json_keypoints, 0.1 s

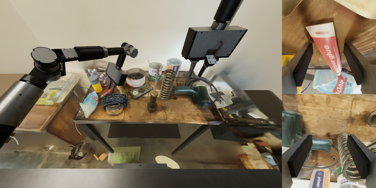R 475 -228 257, -1 -1 -100, -8 100 -1, 39. L 626 209 17, -28 42 -86, -74 -66 -8, 36. Base. Head 0 48. Camera 144 -2 496, 67 0 -74, 0 -100 0
{"right": {"points": [476.1, -226.7, 376.7, 477.5, -257.9, 257.2, 472.9, -199.0, 256.4]}, "left": {"points": [659.3, 158.9, 121.2, 605.3, 190.7, 15.1, 646.7, 227.6, 19.7]}, "base": [0.0, 0.0, 0.000], "head": [0.000, 0.838]}

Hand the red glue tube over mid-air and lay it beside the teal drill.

{"right": {"points": [476.2, -226.7, 376.6, 477.5, -258.0, 257.0, 472.9, -199.2, 256.2]}, "left": {"points": [659.1, 158.9, 121.5, 606.6, 192.1, 15.6, 645.2, 226.5, 19.9]}, "head": [0.000, 0.837]}
